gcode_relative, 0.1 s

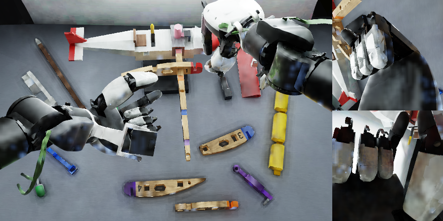R 578 -32 141, -5 64 -77, -99 -11 -2, 17, tips 39 93 68, 40 52 73, 25 72 4, 40 72 -9, 54 69 -26. L 501 75 155, 92 -40 3, -1 -10 -100, 41, tips 29 -102 70, 31 -38 72, 17 -69 6, 31 -69 -8, 46 -70 -20. Camera 169 52 745, 44 0 -90, 0 -100 0

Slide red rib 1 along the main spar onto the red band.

T1 G91 G1 X-0.2 Y0.3 Z-0.1 A0.0 B0.0 C0.0 S22.8
T2 G91 G1 X9.6 Y-3.6 Z-8.5 A0.7 B-0.2 C-0.2 S38.8
